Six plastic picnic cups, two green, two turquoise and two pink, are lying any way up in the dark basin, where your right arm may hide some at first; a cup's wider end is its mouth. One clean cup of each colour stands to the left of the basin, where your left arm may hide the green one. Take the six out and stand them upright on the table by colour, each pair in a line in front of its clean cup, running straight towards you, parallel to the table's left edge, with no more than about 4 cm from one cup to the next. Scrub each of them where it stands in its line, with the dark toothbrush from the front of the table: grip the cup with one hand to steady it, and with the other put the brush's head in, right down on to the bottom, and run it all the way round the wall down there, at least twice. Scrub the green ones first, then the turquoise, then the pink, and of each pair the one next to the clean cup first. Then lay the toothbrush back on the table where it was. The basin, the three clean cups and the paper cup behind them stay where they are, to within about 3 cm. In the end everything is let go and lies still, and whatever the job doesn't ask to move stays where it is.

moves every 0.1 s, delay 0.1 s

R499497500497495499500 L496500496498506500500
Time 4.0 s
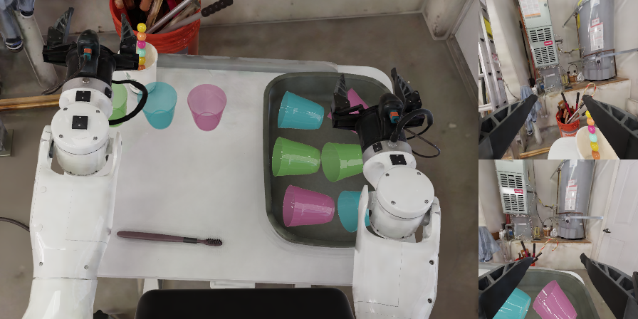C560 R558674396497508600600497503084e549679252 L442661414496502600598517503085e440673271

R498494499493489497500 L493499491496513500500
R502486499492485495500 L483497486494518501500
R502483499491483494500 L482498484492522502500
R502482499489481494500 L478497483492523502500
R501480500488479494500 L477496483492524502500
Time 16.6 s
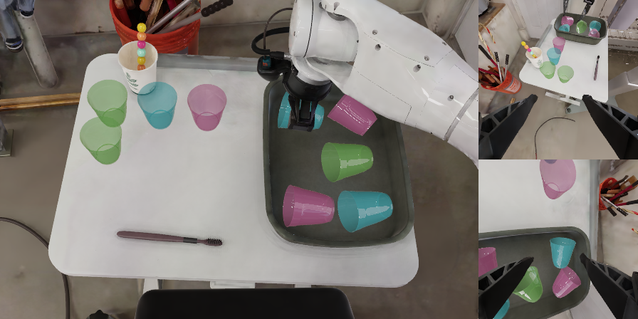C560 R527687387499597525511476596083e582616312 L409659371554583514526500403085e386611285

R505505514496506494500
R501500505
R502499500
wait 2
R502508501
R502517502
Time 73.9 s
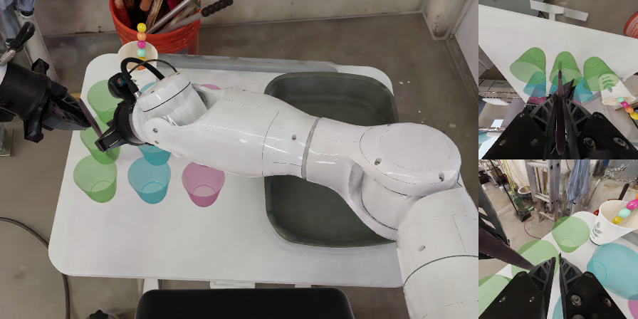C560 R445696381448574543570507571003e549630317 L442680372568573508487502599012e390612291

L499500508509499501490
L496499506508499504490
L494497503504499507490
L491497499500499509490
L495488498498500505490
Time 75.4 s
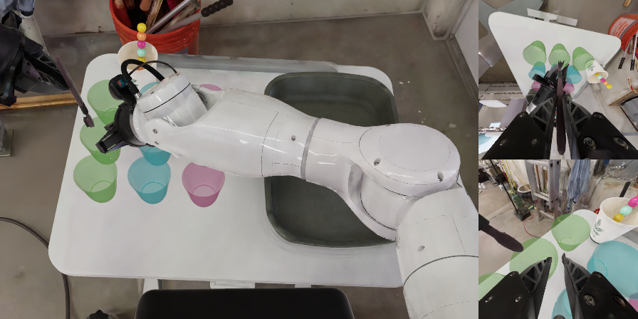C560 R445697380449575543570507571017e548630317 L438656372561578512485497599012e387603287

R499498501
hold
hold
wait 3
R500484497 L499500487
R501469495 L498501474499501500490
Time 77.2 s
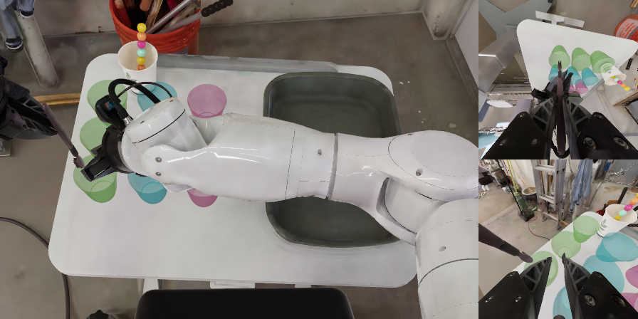C560 R445688361449574543570507571017e556632316 L437656352562578511486497599012e379603269

R501502499
hold
R501501500
R501501500
R501501499
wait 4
R501506500
R500511500
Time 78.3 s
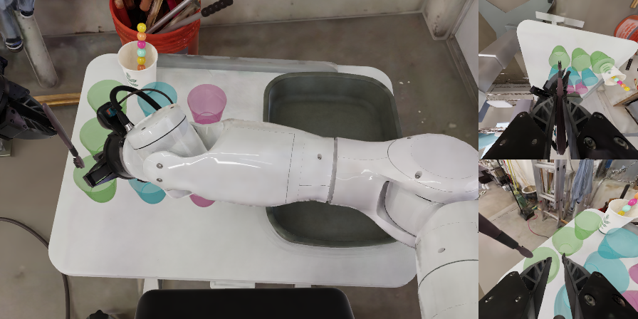C560 R445689361449574543570507571017e556633315 L437657352562578511486497599012e379603269

R501517500
R500519500
R499517499 L501507500
R499514498 L503514500
R499507499500500500483 L504523500
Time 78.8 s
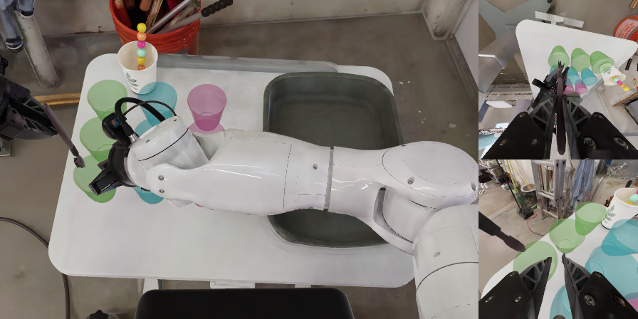C560 R446696361449574543570507571017e556635315 L437658352561578511486497599012e379604269

R499503499500500500483 L505529500
R498500499500500500494 L504533500
L502535499
L501533499
L501530499
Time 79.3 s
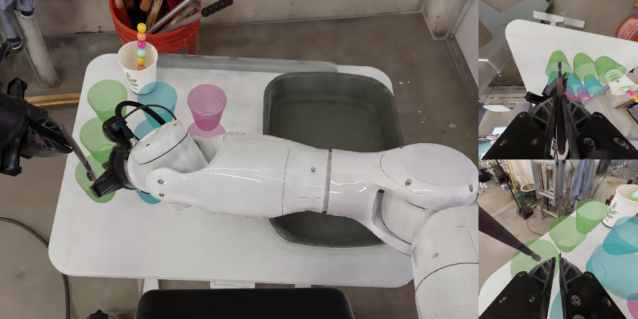C560 R446697361449574543570507571003e556636314 L439674353562578511487496599012e380606271

L500521499
L500514499
L500507500
L500504500
hold
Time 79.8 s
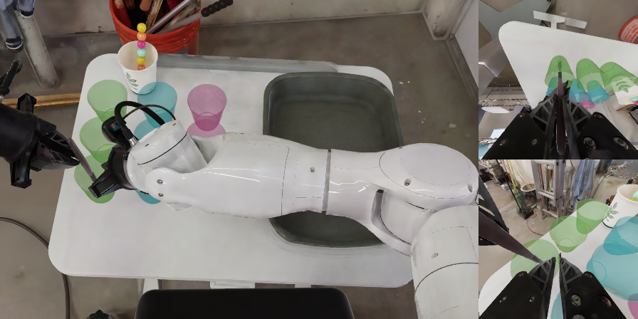C560 R445697361449574543570507571003e556636314 L440680353562578511487497599012e381607273

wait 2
L499502500
L499502500
L500503500
L500503500
L500503500
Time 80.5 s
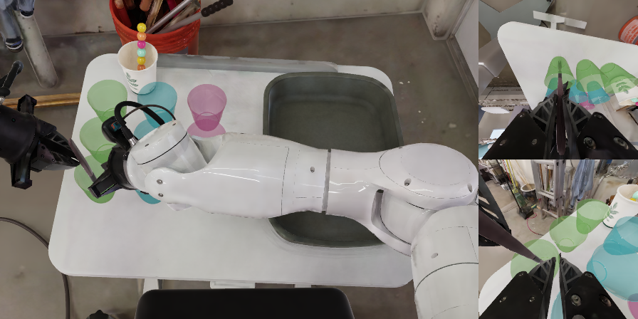C560 R445697361449574543570507571003e556636314 L440681353562578511486497599012e381607273

L500500500
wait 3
L498499496497500503490
L495498491494500506490
L495498496498501507490
L494498502504501508490
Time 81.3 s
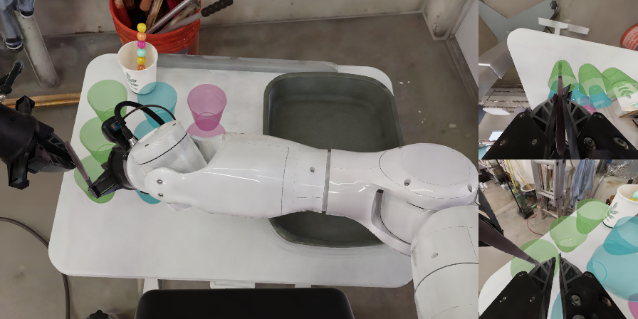C560 R445697361449574543570507571003e556636314 L438680351556583507486500599012e381607273

L497499506508500504490
L500499508509500500490
L504500505507500495490
L507501504506500492490
L509502501502500490490
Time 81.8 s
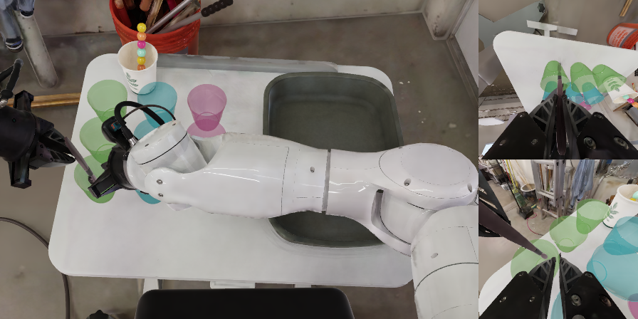C560 R445697361449574543570507571003e556636314 L439680355558579518486487598012e380607271

L509502499498501488490
L508503496495501490490
L507503494492501492490
L504501492491501496490
L500501492491501500490
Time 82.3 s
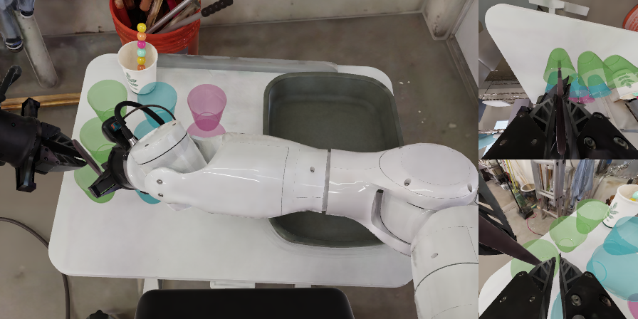C560 R445697361449574543570507571003e556636314 L442681352570571510487499599012e381608273

L496499494493501504490
L493498496494501508490
L491498499498501510490
L492498501501501511490
L492498503505500510490
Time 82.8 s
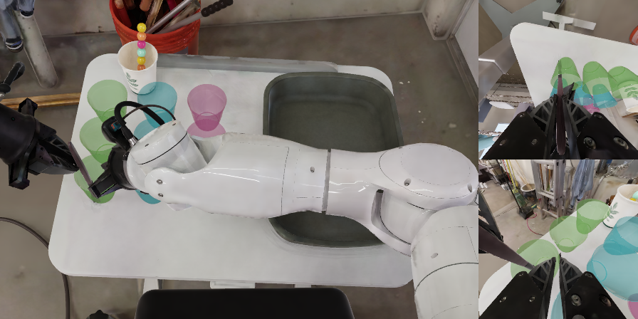C560 R445697361449574543570507571003e556636314 L439681351559581504487505599012e381607275

L493498506508500509490
L497499507509500504490
L500499508510500500490
L504500505508500495490
L507500504506500492490
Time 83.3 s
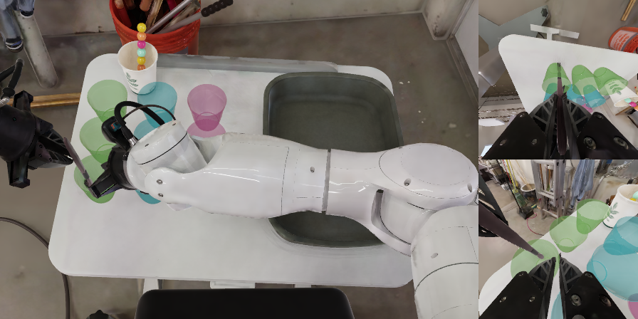C560 R445697361449574543570507571003e556636314 L438680354555582517487489598012e380607272

L509501501502500489490
L509502499498501488490
L507504496495501490490
L507503493492501492490
L504502492491501496490
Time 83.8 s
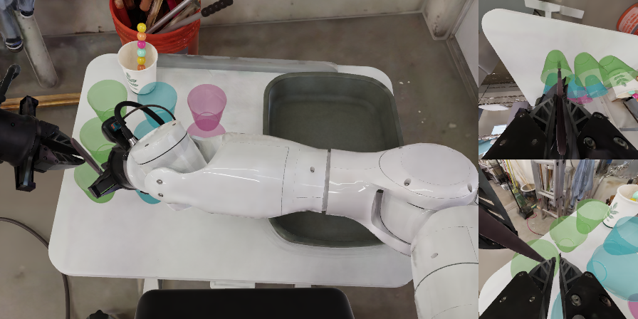C560 R445697361449574543570507571003e556636314 L442680353569571513486496599012e380608272

L500501492491501500490
L496499494492501504490
L494498496494501508490
L492498499498500511490
L491498501502501511490
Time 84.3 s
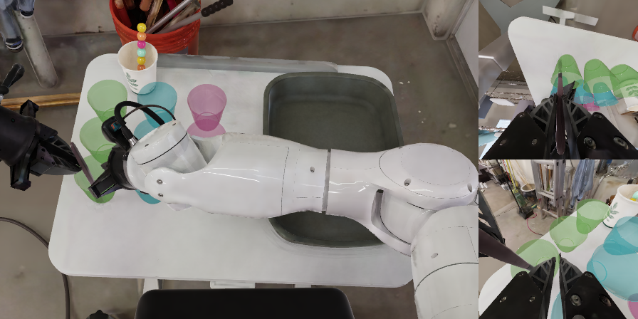C560 R445697361449574543570507571003e556636314 L440681350563577504487506599012e381608275

L491498504506501510490
L492498506508500509490
L497498507509499504490
L500499508510500500490
L506500506508501494490
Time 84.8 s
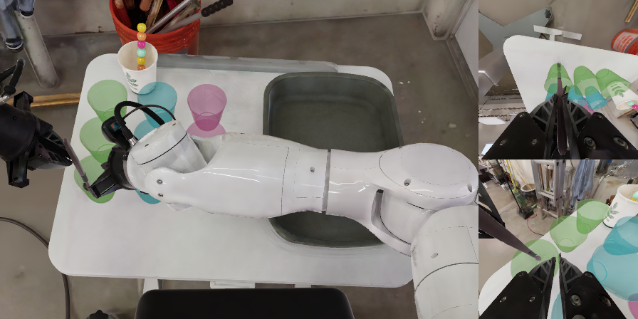C560 R445697361449574543570507571003e556636314 L437680354553584515487491599012e380606272

L510501504506501489490
L509502501501500488490
L507503498498500489490
L506502496495501492490
L505502493492501494490
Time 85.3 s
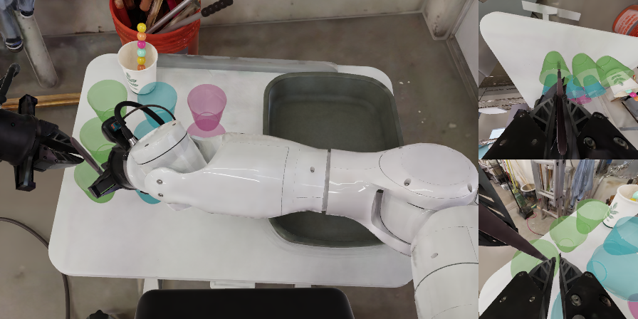C560 R445697361449574543570507571003e556636314 L441680354567573516486491599012e380608271

L501501493491501498490
L498501492490501502490
L495498497495500506490
L493497500499500509490e499501498
L495488501502500506490e498500493
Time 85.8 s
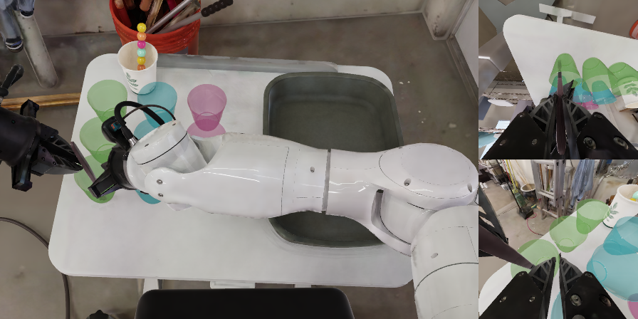C560 R445697361449574543570507571003e556636314 L440681351564576506487503599012e381607274

L499479502504500501490
L499470502504500500490
L499462503504500500490
R500500500500500500515 L499460503504500500490
R500500500500500500515 L498460501
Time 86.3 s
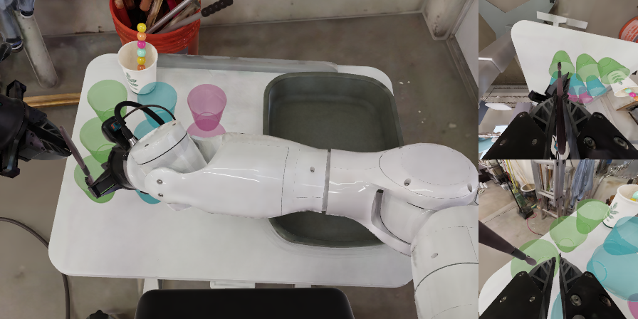C560 R445697361449574543570507571006e556636314 L439666352561578510486498599012e380606270

R500500500500500500511 L499467500
L499473501
L500486501
L500494501
hold
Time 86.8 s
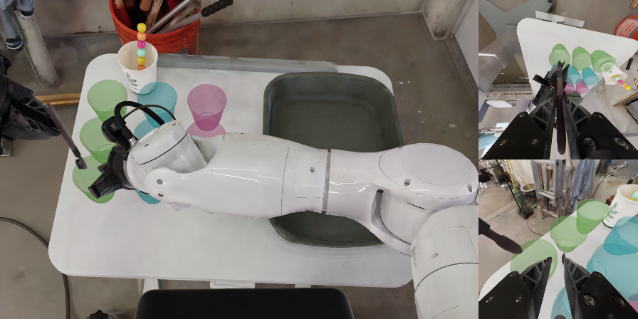C560 R445697361449574543570507571016e556635315 L438656352561578511486497599012e379604269

hold
R502486502
R504471503
R508454510
R512449513
R521453521 L510500509
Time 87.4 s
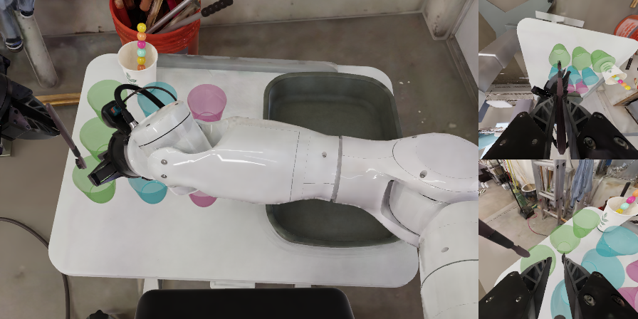C560 R449684362449575542570507571016e560631316 L438656352561578511486497599012e380604271

R527459526e522482501 L519500517
R533481530 L529501524
R533498531 L532501528
R532520528 L534501529
R528531524 L532501528
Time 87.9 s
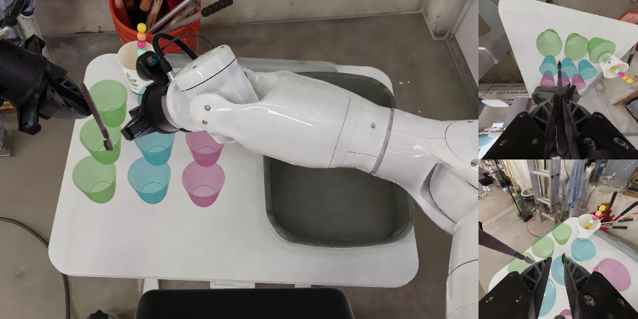C560 R463677376448574543569507572016e569626315 L452656363561578511486496599012e384604282

R520536515 L527502524
R516534510 L523502520
R508519504 L512501511
R504508502 L504501503
hold
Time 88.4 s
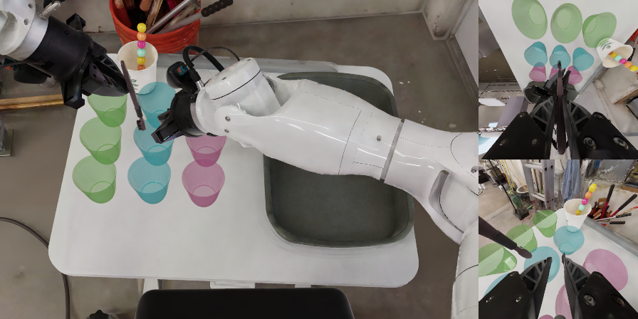C560 R469689380449575543570507571016e572629314 L461656371561578511487496599012e390604292

hold
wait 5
R500505500
R500510500
R501516500
R500519500
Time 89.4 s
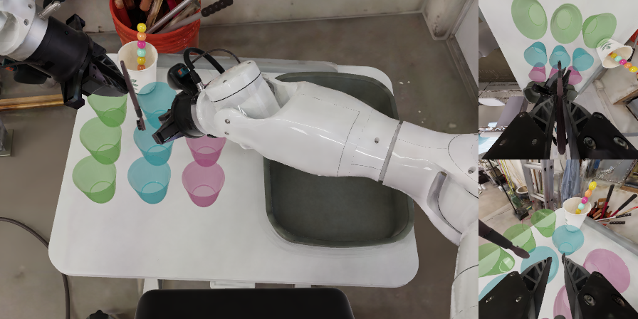C560 R469692381449574543570507571016e571629313 L461657371561578511486497599012e390604292

R501517500 L501506501
R500514499 L502513501
R500508500500500500483 L504523500
R500504499500500500483 L504529500
R501501500500500500495 L504534499
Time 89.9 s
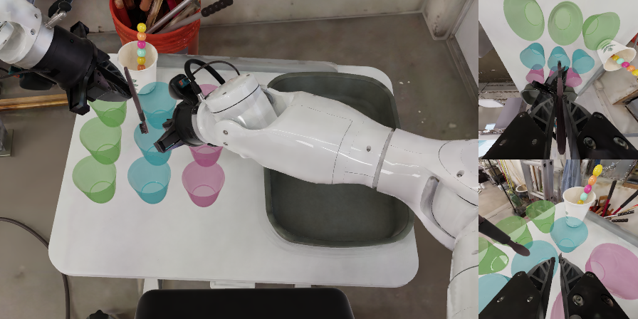C560 R469697381449574543570507571003e570631313 L462664372561578512486496599012e391606292

L503535499
L502533499
L501529499
L501521499
L501514499
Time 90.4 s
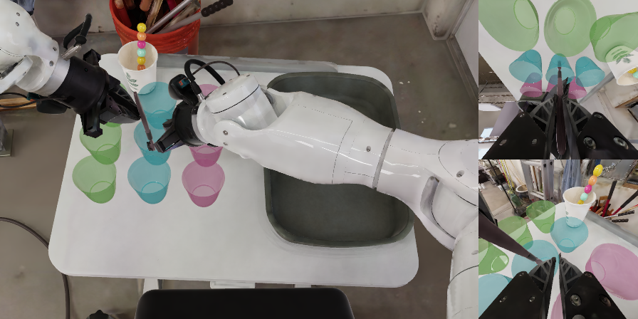C560 R469697381449574543570507571003e570631313 L463678372562578511486497599012e392611294

L501507499
L501503499
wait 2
L501502500
L501503500
L500503499
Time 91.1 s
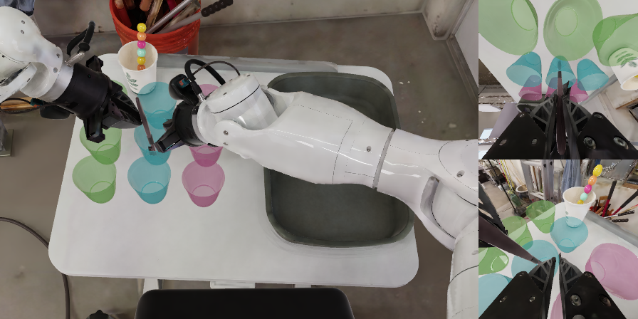C560 R469697381448574543570507571003e570631313 L463680372561578511486497599012e393612295

L500503500
L500503500
L500503500
L500503500
L500500500
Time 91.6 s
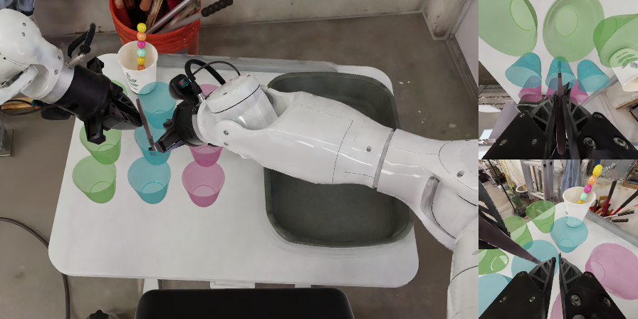C560 R469697381448574543570507571003e570631313 L463681372562578511486496599012e393612295

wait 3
L497499497497500503490
L495498494494500506490
L494498499498500507490
L493498504504500508490
L497498507508500505490
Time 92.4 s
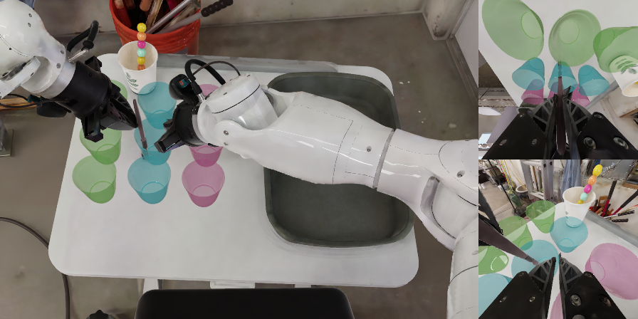C560 R469697381449574543570507571003e570631313 L460681372553584510486497599012e393611295

L500499508509501500490
L503500506508501495490
L506501505506500492490
L509501501502500489490
L510501499498501488490
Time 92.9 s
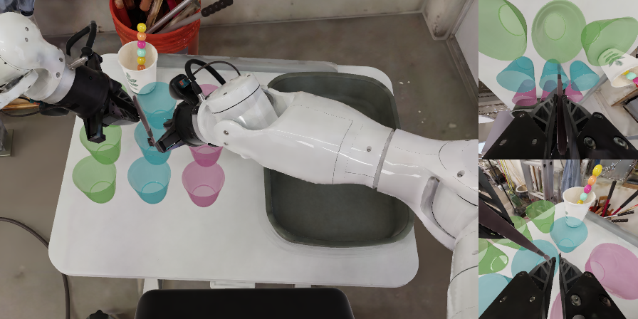C560 R469697381449574543570507571003e570631313 L463680374561577518486487598012e392612293

L507502496495500490490
L507502494493501492490
L504501493491501496490
L501500493490501499490
L497498494493501504490
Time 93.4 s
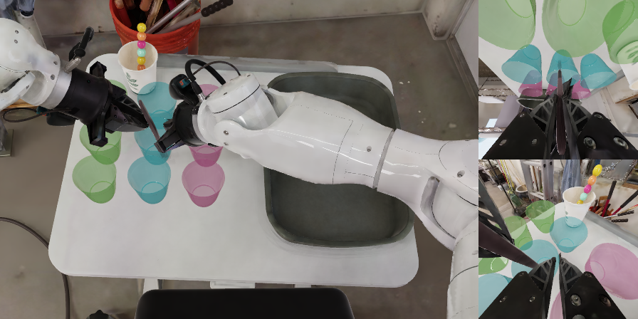C560 R469697381449574543570507571003e570631313 L465681371569572507487503599012e393614295

L494498496495501508490
L492497498498501510490
L491497501501500512490
L492498504505500511490
L493498506508501508490
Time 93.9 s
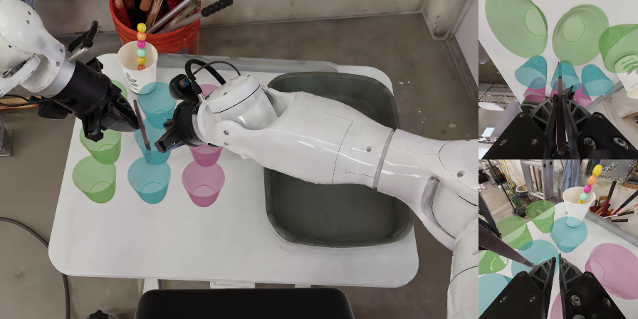C560 R469697381449574543570507571003e570631313 L461681371555583507486501599012e394611296

L496499507509500504490
L500499508510500500490
L504500506508501495490
L507500504506500492490
L509501501502500489490
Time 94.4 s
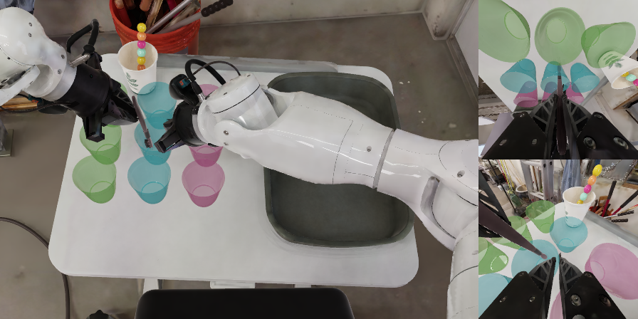C560 R469697381449574543570507571003e570631313 L462680375557580519486487598012e392611294

L510502499499501488490
L507503496495501490490
L508502494492501491490
L504500493491501496490
L501500493491501500490
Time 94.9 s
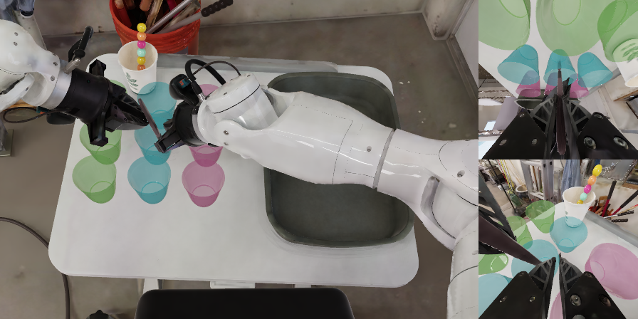C560 R469697381449574543570507571003e570631313 L465681372570571510487499599012e393614294

L497498495493501504490
L493498496494501507490
L491497499498500510490
L490498501501500512490
L492498504505500511490
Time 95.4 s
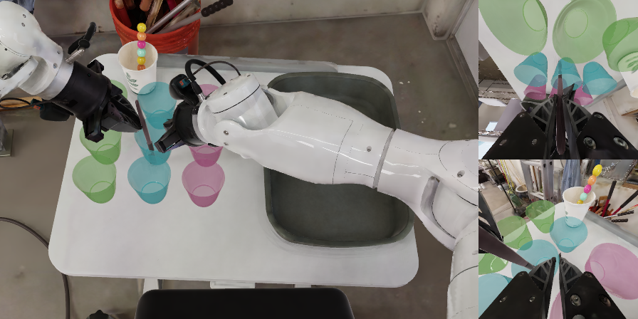C560 R469697381449574543570507571003e570631313 L462681370559581504486505599012e394611296

L493498506508500509490
L497499507510501504490
L500499508510501500490
L505500506508500494490
L509500505506500489490
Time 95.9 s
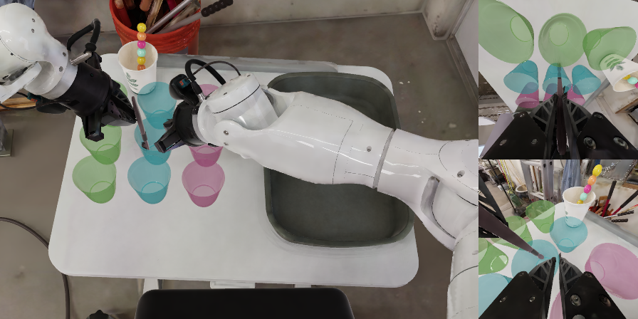C560 R469697381449574543570507571003e570631313 L461680374554583516487489599012e393610295

L509502500501500488490
L508503498498500489490
L506502496495501492490
L506501494492501494490
L502499494492501498490
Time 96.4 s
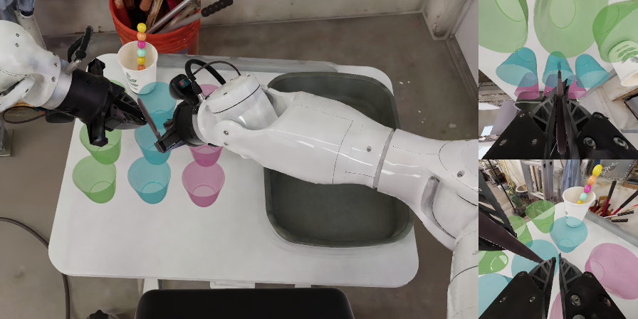C560 R469697381449574543570507571003e570631313 L465681373569572513486496599012e392613294

L498499493491501502490
L495498496495500505490
L493497500499500508490
L495488502502500506490
L498479503504500502490
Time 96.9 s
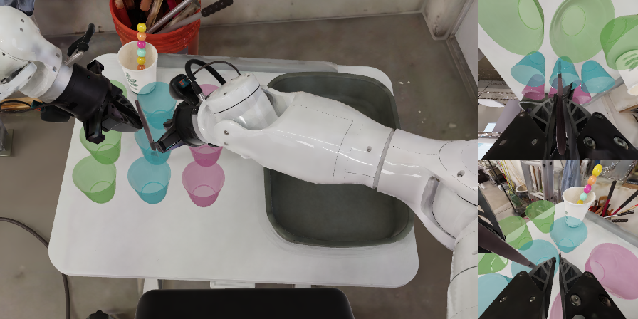C560 R469697381449574543570507571003e570631313 L463680371562578507486502599012e393611295

L499469503504500500490
L498462503504500500490
R499500500499500500516 L499459502504501500490
R499500500499500500516 L499460501
R498499500500500500511 L499466500
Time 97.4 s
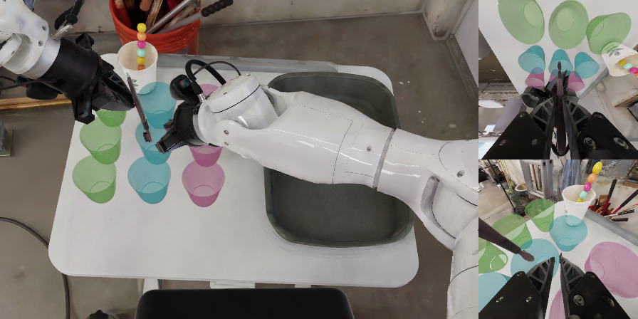C560 R470698381449575543570507571016e570631313 L462663372561578511486497599012e391606293

R497497500 L499472501
R498497500 L500485500
R498497501 L501494501
R499498501
hold
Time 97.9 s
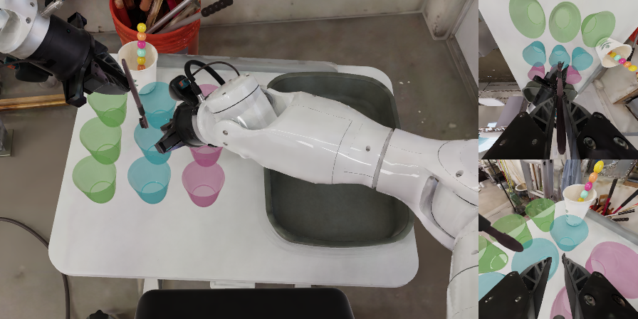C560 R469697380449575543570507571017e570631313 L461656372561578511487496599012e391603292

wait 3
R501484498
R501469495
R499453490
R500448484
R499461476 L500500486
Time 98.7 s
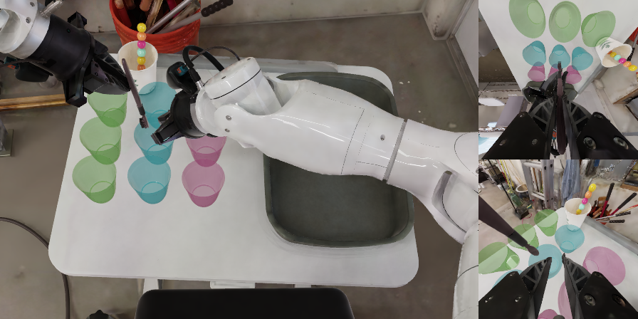C560 R469685377450575542570507571017e573628313 L461656372561578511487496599012e390603291

R499476471 L499501473
R499505467 L498502465
R499524469 L498502463
R501537475 L499502466500501501490
R501537481 L499502469
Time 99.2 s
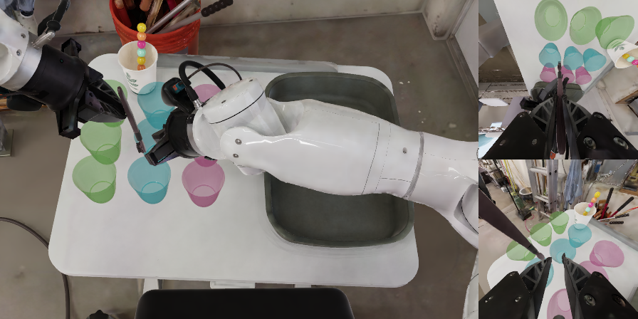C560 R469681364449574544570507571017e578628311 L461657358561578511487496599012e384604282

R501523489 L499501483
R501510493 L499501495
hold
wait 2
R500506499
R499511500
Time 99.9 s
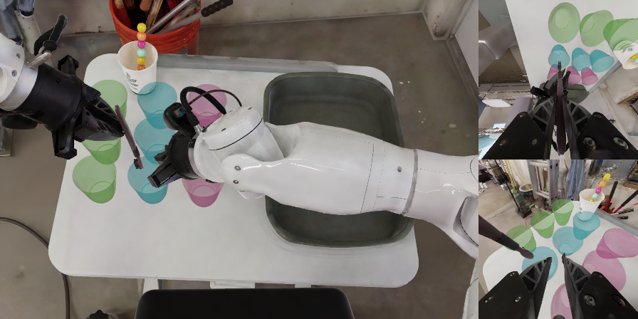C560 R469689361449574543570507571017e578632309 L461657352561578511487496599012e382604277

R499517500
R498520499
R498518498 L500507500
R498515498 L500513500
R498508499500500500482 L501523499
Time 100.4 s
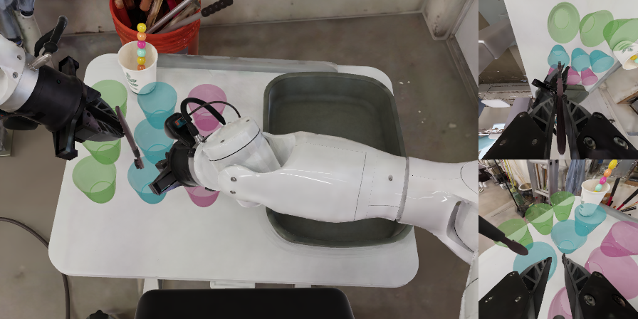C560 R468696361449574543570507571017e577635309 L461659352561578512487495599012e382605277

R499504499500500500482 L502529500
R500502499500499500494 L502534499
L501535500
L501533500
L501529499
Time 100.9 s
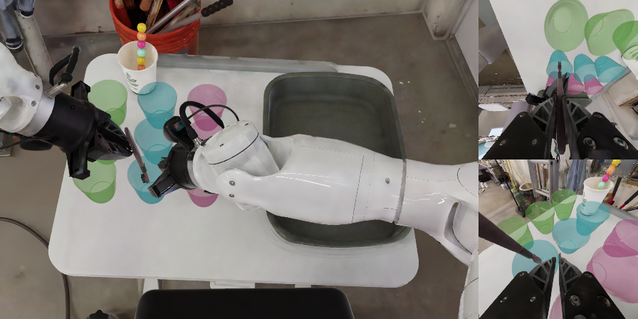C560 R468697361448574543570507571002e577635309 L462674353561578512487495599012e383607279

L500521499
L500514500
L500507501
L500503500
hold
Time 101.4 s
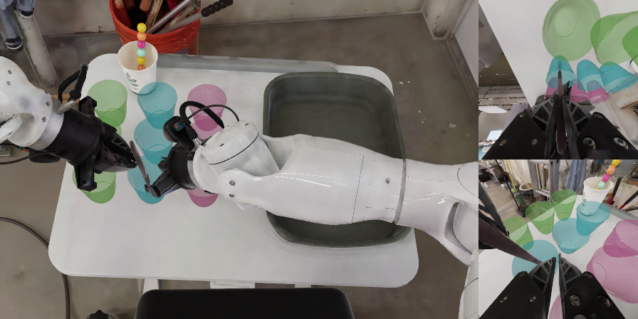C560 R468697361448574543570507571002e577635309 L462680352561578511487496599012e384609280

hold
L499502500
L499503500
L499503501
L500503501
L500503500
L500500500
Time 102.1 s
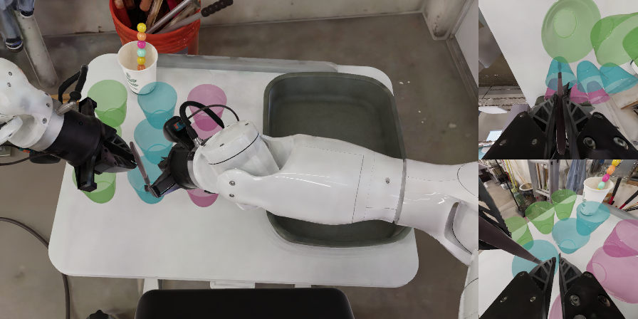C560 R468697361448574543570507571002e577635309 L462681353561578511487496599012e384609280

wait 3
L497499497497500503490
L494498494494500506490
L494498498498500507490
L493498504504500508490
L497499506508501504490
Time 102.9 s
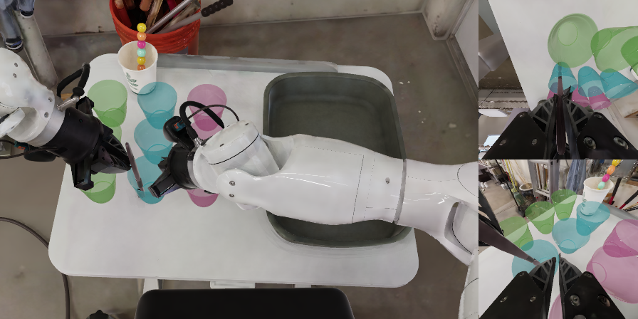C560 R468697361448574543570507571002e577635309 L459681352553585509487497599012e384609281

L500499508509500500490
L504500505507500496490
L507500504506501492490
L509501501502501489490
L509502499498500488490
